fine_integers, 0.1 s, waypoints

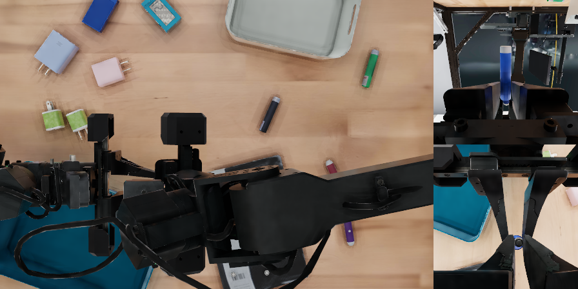R -76 63 208, 2 48 -88, 100 -2 1, 8. L -76 70 176, -1 -100 -3, 100 -1 0, 14. Camera 4 -3 858, -4 -1 -100, -1 -100 1
-7556,6288,20751,-19650,-19324,-5073,753,-7612,6987,17622,12391,12231,-12024,1367

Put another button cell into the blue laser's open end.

-7589,6219,20797,-19578,-19214,-5003,1575,-7578,7026,17588,12348,12222,-12116,0
